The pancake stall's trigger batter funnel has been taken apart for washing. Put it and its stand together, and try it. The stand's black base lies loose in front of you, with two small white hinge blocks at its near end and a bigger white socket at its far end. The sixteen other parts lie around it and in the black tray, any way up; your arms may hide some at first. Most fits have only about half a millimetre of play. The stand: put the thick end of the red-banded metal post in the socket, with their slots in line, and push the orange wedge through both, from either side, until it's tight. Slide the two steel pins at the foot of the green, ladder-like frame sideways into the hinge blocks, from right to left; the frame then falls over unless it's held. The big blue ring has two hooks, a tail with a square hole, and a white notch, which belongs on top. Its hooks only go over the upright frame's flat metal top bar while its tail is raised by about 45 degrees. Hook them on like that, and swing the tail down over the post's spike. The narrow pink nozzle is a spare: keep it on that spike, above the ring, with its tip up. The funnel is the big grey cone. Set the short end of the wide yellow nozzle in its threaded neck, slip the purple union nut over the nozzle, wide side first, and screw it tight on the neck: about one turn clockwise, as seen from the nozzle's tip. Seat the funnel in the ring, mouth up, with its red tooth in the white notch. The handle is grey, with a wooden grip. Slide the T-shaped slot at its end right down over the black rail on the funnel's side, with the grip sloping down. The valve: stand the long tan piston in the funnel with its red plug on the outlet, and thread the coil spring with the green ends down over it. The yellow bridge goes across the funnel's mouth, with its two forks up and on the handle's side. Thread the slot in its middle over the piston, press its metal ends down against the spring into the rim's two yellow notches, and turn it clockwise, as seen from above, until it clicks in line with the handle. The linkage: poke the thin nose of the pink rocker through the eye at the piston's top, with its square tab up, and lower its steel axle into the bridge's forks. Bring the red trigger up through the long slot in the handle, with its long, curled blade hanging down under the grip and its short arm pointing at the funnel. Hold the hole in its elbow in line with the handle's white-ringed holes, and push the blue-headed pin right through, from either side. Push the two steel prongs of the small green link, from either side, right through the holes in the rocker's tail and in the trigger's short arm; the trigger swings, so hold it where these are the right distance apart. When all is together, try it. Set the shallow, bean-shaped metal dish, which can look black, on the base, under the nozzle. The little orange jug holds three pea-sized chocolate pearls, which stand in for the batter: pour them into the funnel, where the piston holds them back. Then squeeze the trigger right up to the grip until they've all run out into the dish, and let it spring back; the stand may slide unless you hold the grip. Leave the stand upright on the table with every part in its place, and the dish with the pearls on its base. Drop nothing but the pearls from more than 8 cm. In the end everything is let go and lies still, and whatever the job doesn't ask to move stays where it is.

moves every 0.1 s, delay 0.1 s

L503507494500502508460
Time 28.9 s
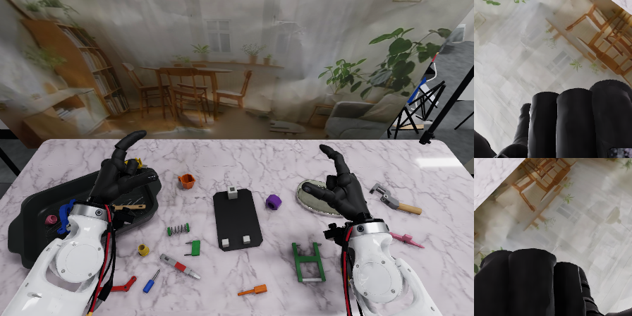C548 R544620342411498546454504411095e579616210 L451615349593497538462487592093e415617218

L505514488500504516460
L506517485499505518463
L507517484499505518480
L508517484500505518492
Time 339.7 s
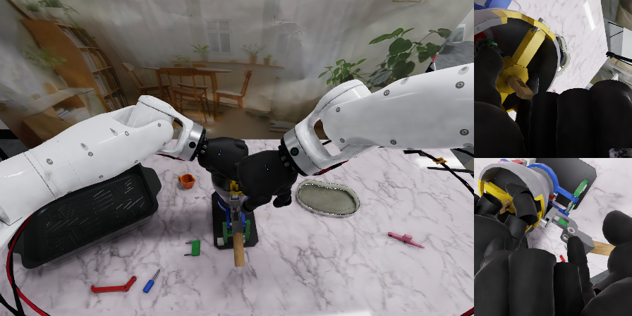C548 R515614321522598499597478489032e588516275 L499626349505598517600495498028e410574284

hold
L500501500500500500514
L500500500500500500510
L500500500500500500505
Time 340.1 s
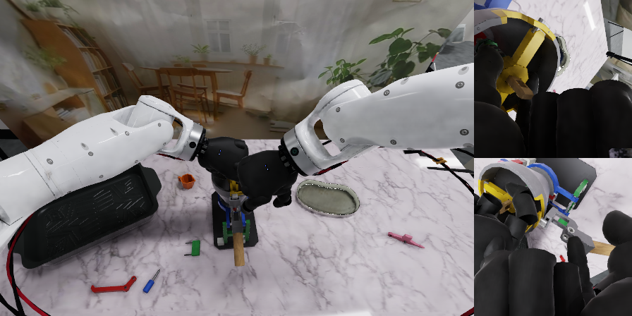C548 R515614321522598499597478489032e588516275 L499626349505598517600496498031e410574284

hold
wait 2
L500500501500500500508
L500499502500500500508
L500498503
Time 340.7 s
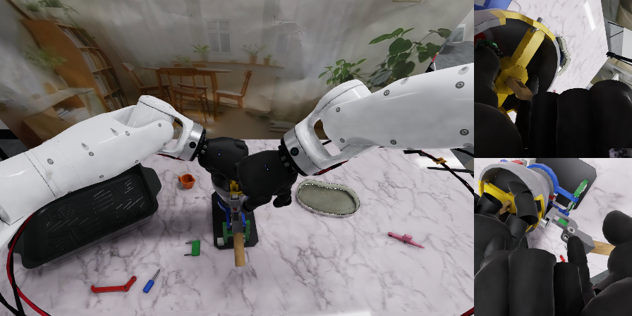C548 R515614321522598499597478489032e588516275 L499626350505598517600496498036e410573284

L500498504
L499486502
L499473498
L500465497e490481501
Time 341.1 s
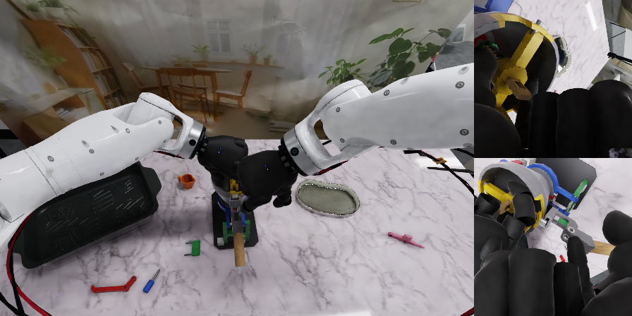C548 R515614321522598499597478489032e588516275 L498623349503599516600497499036e410571285

L501464496e491479501
L499479499
L500491499
L501498499
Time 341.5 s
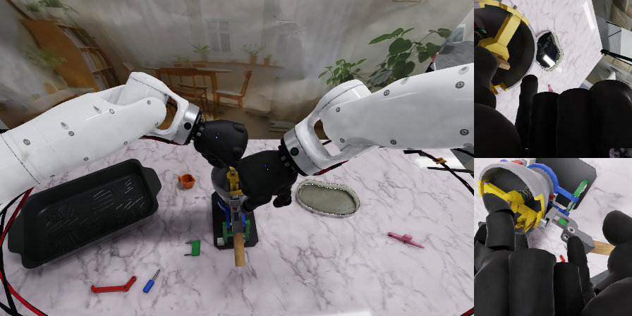C548 R515614321522598499597478489032e588516275 L498614349504598517600496498036e408567285

L501498500
L501498500
L501497500
L501497500
L501497500
L501497500
L501497500
L501498500
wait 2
R513507502502507497491
R527514504505514495491
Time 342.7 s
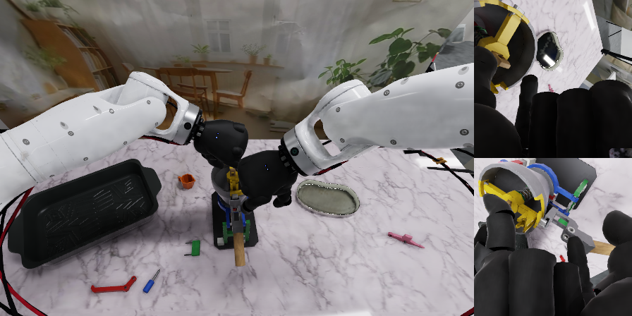C548 R516614322523597499596477485031e589516274 L498614348504598517600496498036e407567285

R522512500503510496500
R521512498502510497500
R526514503505514495500
R521512500503510496500
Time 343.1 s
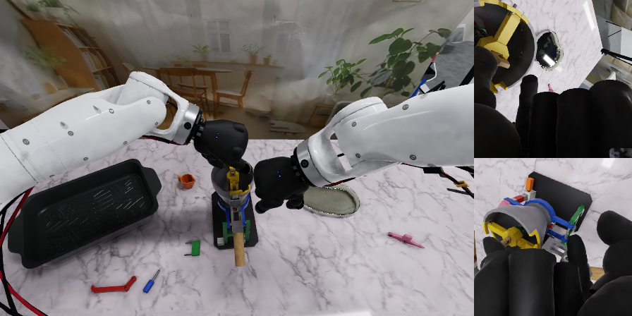C548 R527620324530595501590472466026e593516272 L498614348504598517600496498036e407567285

R520511499502509497500
R527514503504514495500
R521512500503510496500
R520511499503510497500e511508495
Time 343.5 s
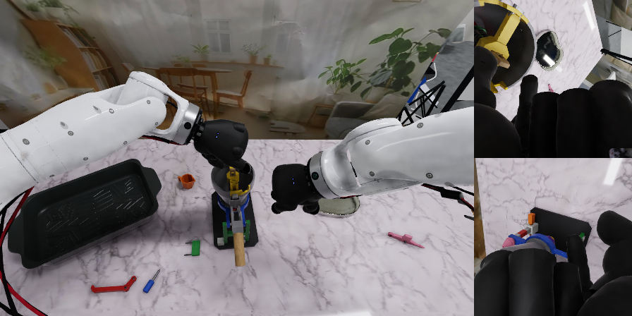C548 R535625324535594501582469452026e596517270 L498614348504598517600496498036e407567285

R527514502505514495500e513510495
R520513499502510497500
R519513498502509497500
R527515503505514495500
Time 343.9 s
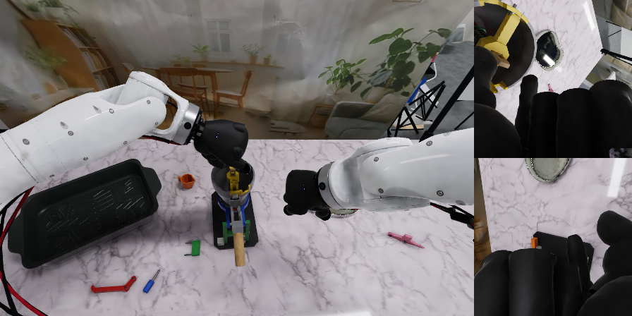C548 R544629326540592501572469438026e599520269 L498614348504598517600496498036e407567285

R520513499503510496500
R520513498502510497500
R527515502504514495500
R521513499502510496500
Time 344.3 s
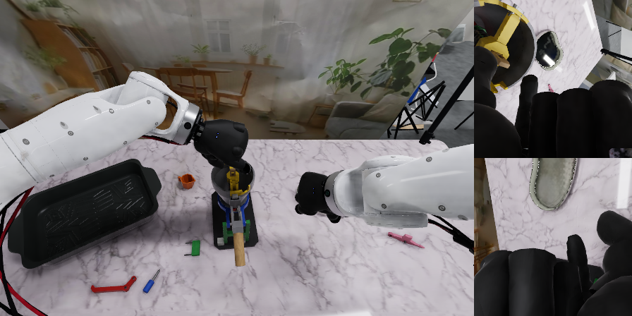C548 R554634328546589499557469424026e600523269 L498614348504598517600496498036e407567285

R520514499503510497500
R527516503505514495500
R521514499502510496500
R521513500503510496500
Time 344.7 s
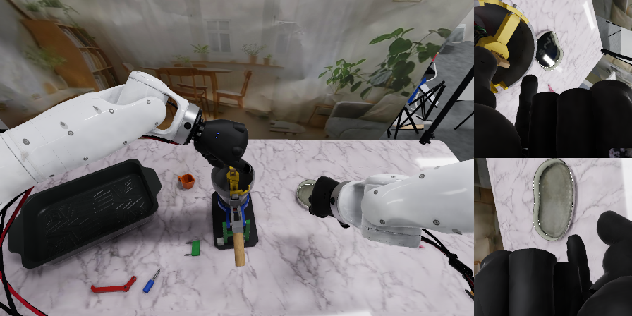C548 R563639328550586496543470415026e600526272 L498614348504598517600496498036e407567285

R528515503505514495500
R521513500502510496500
R521513501502510496500
R527514504505514495500e500518507
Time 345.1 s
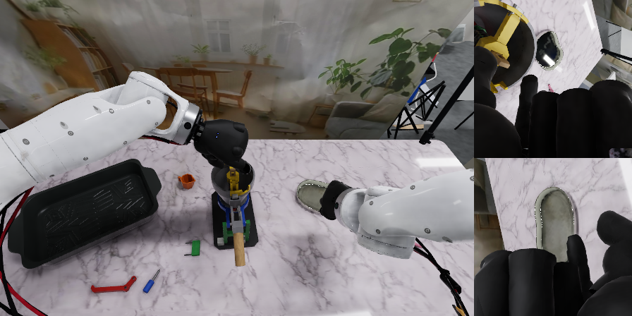C548 R572644329554584493527474407026e600531274 L498614348504598517600496498036e407567285

R520512502503510496500e502515504
R519513501503510497500
R527515504505514495500
R521512502503510496500
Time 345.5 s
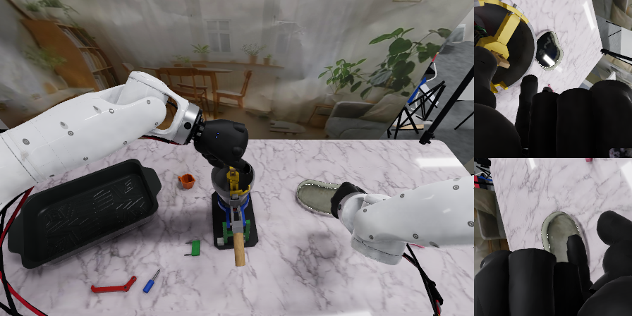C548 R582649331558580487508479403026e599537277 L498614348504598517600496498036e407567285

R519512503503510496500
R526514504505514495500
R520512502503510496500
R521512502503510496500
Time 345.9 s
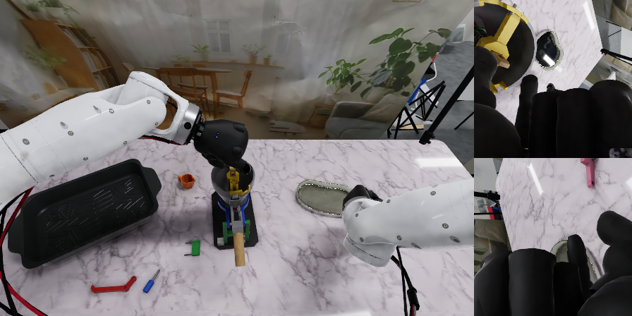C548 R590654332560578482493483402026e597543280 L498614348504598517600496498036e407567285

R527514505506514495500e499524503
R521512502504510496500e502521500
R518512501503509497500
R521511503504511497500
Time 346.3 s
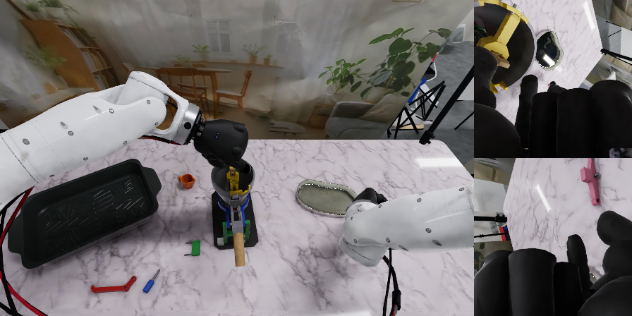C548 R599658333562576478477491403026e596550281 L498614348504598517600496498036e407567285

R521512503503511496500
R512507502502506498500
R509505501502505498500e503512497
R511505501502506498500e504514496
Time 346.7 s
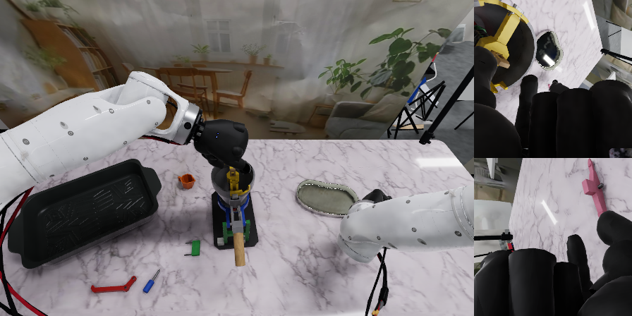C548 R604661335562574475467496406026e595556282 L498614348504598517600496498036e407567285

R512507500502506499500
R510505501502504499500
R509504500501504499500
R507504500501504499500
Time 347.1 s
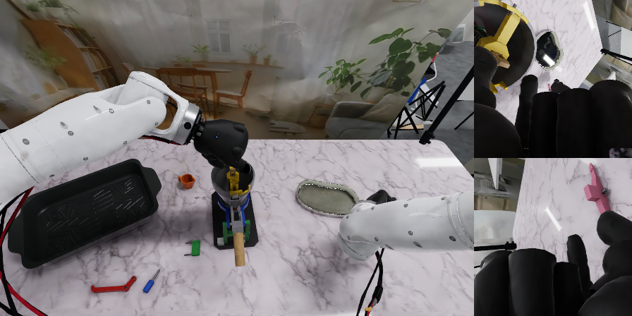C548 R609664335562574472461498408026e595560281 L498614348504598517600496498036e407567285

R506504501501504498500
R506504501501504498500e502511496
R505502501e506510494
R504502498
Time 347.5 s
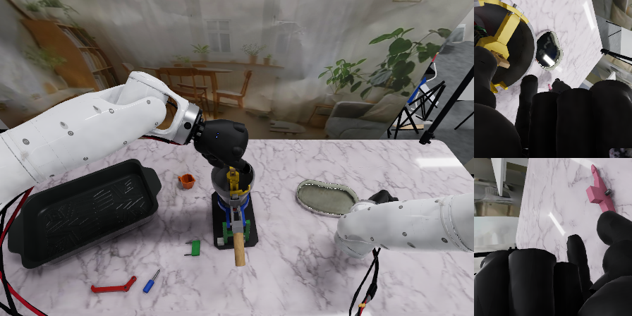C548 R610665335562573471457501410026e595563281 L498614348504598517600496498036e407567285

R502501498
hold
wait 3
R511505496499501500500
R519510493498502500500
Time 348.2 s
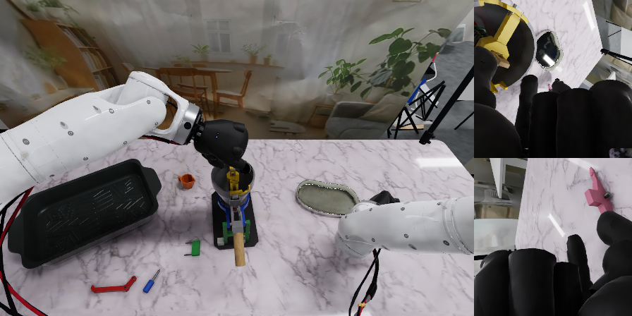C548 R612666335562573470457500410026e596564280 L498614348504598517600496498036e407567285

R515508494
R512507495
R512508496499500500500e508509491
R512507494e508509491
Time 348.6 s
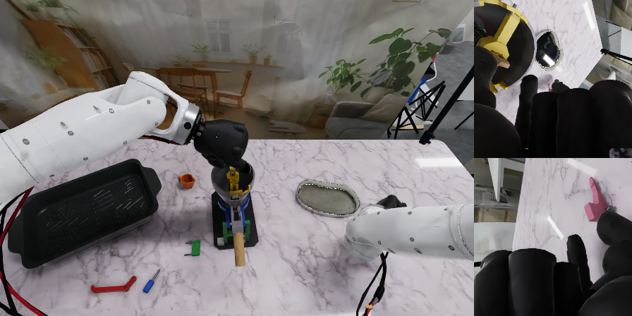C548 R618669333562572468456499410026e598566277 L498614348504598517600496498036e407567285

R509506495
R507505496
R508505496
R505503498
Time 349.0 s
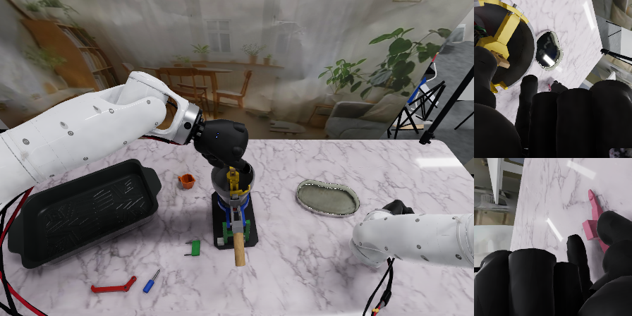C548 R621671331562572468455498411026e600568275 L498614348504598517600496498036e407567285

R504502498
R505503498e505505493
R503505498500500500492e504508493
R500507498500501500492
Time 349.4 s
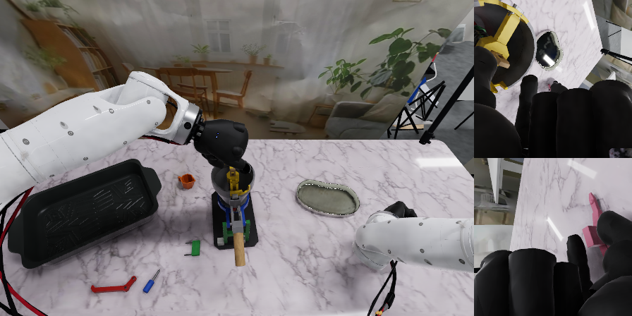C548 R623672330562572468455499411021e601570274 L498614348504598517600496498036e407567285

R498505500500501500494
R498503501
R499501501500500501488
R499501501500500501489
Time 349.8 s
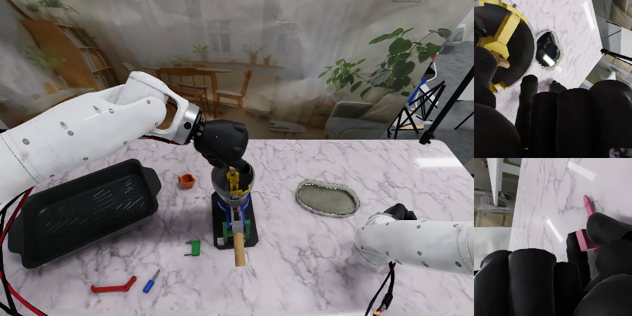C548 R622674330562572467454499411007e601572273 L498614348504598517600496498036e407567285

hold
hold
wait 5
R500488500 L500500502495494499500
R500477500 L500500503490488497500
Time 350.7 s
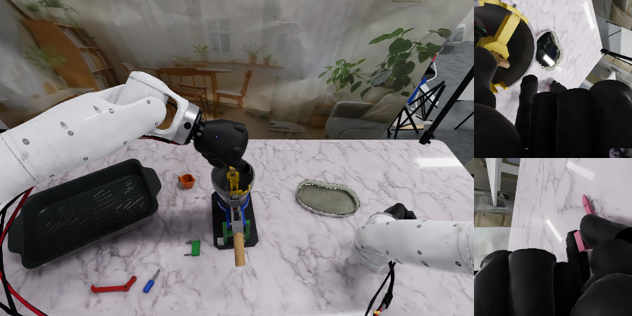C548 R622673330561572467454498411007e602569273 L498613349505599514600495502036e407568285

R494468503501497500499 L501501503489487496500
R487466505501493501499 L501502503490488496500
R487471505500493502499 L501502503492491497500e499495501
R485474506500493502499e514485486 L500502502493492498500e498492501
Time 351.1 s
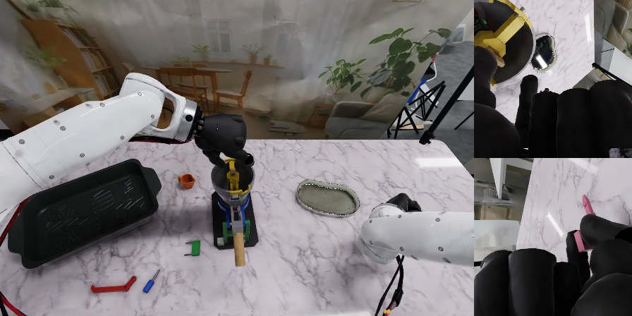C548 R619660332562573472460498408006e607562270 L500613350510599501598490520036e407570284

R480473508501490502499e514487485 L497503504493491500500
R476472509502489504499 L498503503493491499500
R484480506502493503499 L500502502495494498500
R485481505501493502499 L500501501495494498500
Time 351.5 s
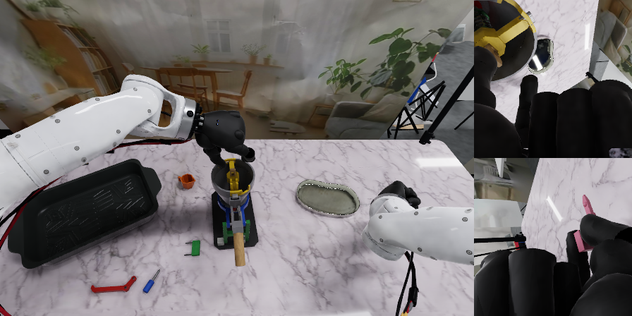C548 R612650335563575481473499404006e611556265 L499613351512599493595491531036e407569284

R480477507501490502499 L500501502493491498500e498495500
R476472510502488503499 L500501503492490498500e498495500
R485482506501493502499 L499502501496495500500
R484483505501493502499 L500502501495495499500
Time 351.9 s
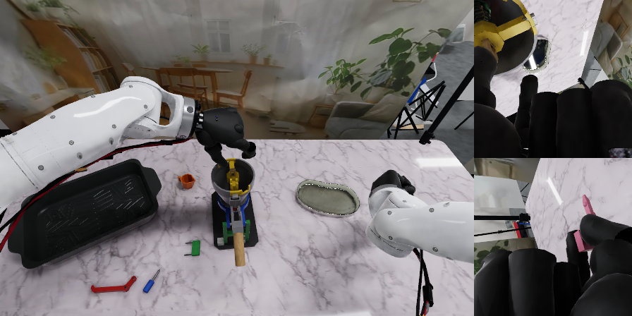C548 R604642338563577490485499401006e614552261 L499613352516598486590491543036e406568284

R478479506501489503499 L500502502493491497500
R474475508501488503499 L500502503492490497500
R474475508501488503499 L500502502492491498500
R472476509502487503499 L501501503492490498500
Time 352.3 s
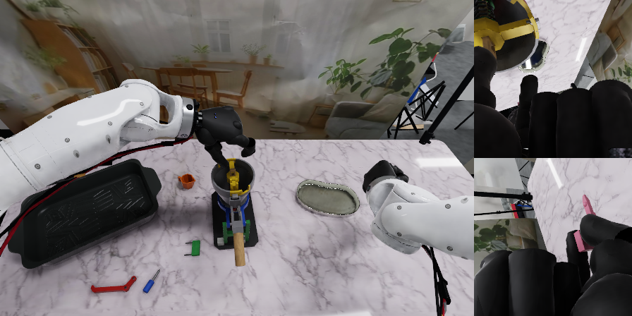C548 R595634341561579500502499400006e616549257 L499613353522595478583494555036e406569283

R474477508502487503499 L501501502492490497500
R472478507502487503499 L501501501492491497500
R471478507502487503499 L500501502492490497500
R473480506502488503499 L500501502492491497500
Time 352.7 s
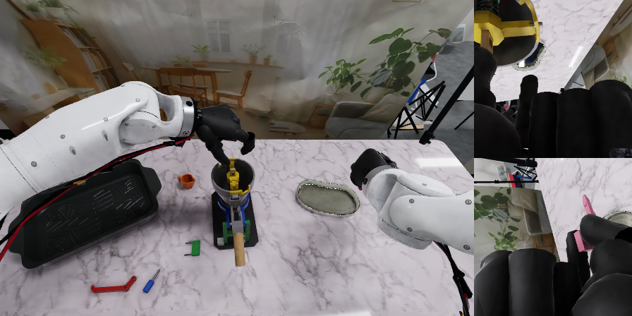C548 R584626344556582513521501402006e618547254 L499613354530591471574497568036e406570283

R473480505501488503499 L501502502492491497500
R470480505501486503499 L501502503491489497500
R473481505501488502499 L501501502492491498500
R473482504501488502499 L501501501492491498500
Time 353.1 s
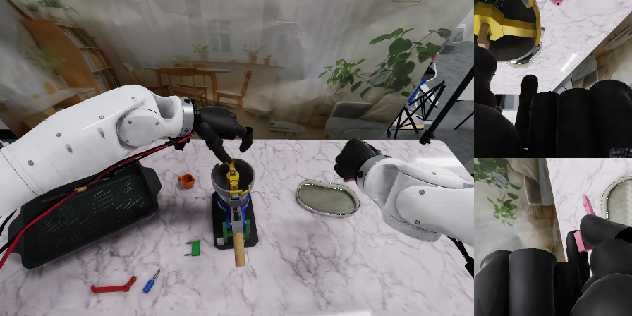C548 R573619346550584523538503407006e618545252 L499614355538585465563503577036e406572282

R469482504501486503499 L502500502492490497500
R473484503501488502499 L502501501493491497500
R474484502501488502499 L501501501492491497500
R469484501501485503499e500500499 L501501501490490497500
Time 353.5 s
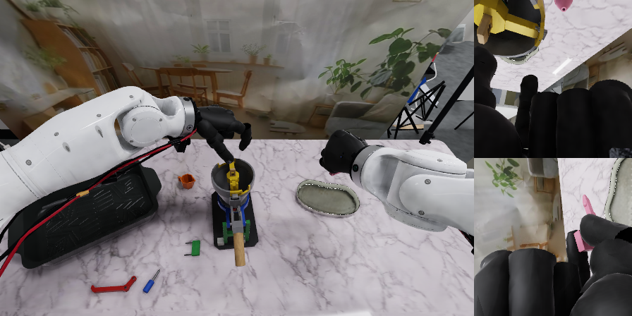C548 R561613347542585532554504416006e619544252 L500613356547579461552510585036e406573282

R473485501501488502499e500501500 L501501502492491498500
R474487500500488502499 L502501502493491497500
R468487499499485502499 L502501501491489496500
R474489500500489501499 L502501501492492497500
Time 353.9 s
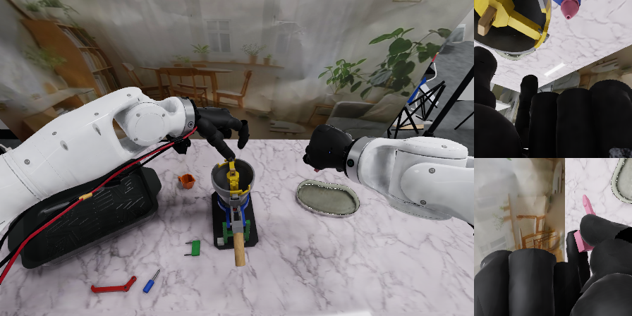C548 R549608346532587538570506429006e618543253 L499614358557572460539519590037e406574282

R475488501501489501499 L502500501492492498500
R469489498500485502499 L501500503491489497500
R476490499500488501499 L501501502493491497500
R476492499499488500499 L502501499497497499500
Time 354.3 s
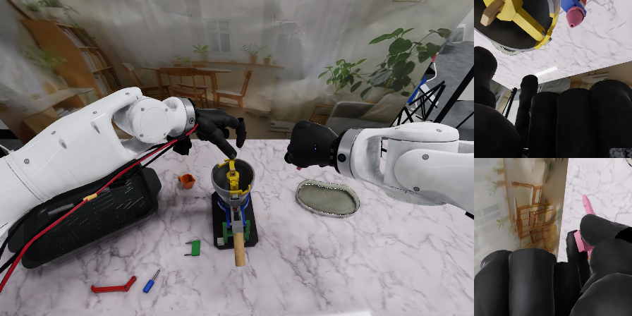C548 R538604345523588543581507442006e616541256 L499613359565565461527528592037e406575282

R470492497499485501499 L502501498
R476492498500489501499 L502500499
R477495498499489500499
R470496495498485500499
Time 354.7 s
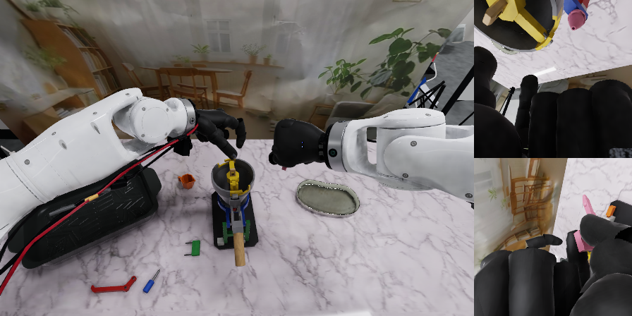C548 R527602343514589544591507458006e613539260 L500614359565565460527529592037e407575281

R477496497499489500499
R479500497499489500499
R471504493498485500499
R478503495498489500499
